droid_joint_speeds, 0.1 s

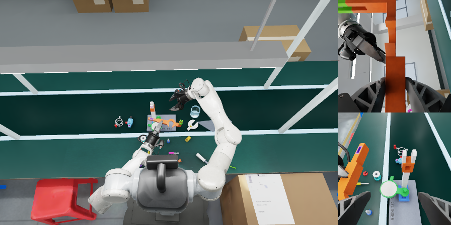R joints -17 -58 34 -66 20 29 82, 517 -49 335, -1 72 -70, 100 -1 -3, 70. L joints 99 -58 -55 -116 81 14 11, 420 19 288, 85 -49 18, 24 7 -97, 24. Camera -152 -30 1395, 50 0 -86, -2 -100 -1

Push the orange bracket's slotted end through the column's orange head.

[0.20, -0.37, -0.12, 0.65, -0.10, -0.30, 0.02, 0.15, -0.61, -0.85, 0.18, 0.76, 0.04, 0.21, -0.50, 1.00]
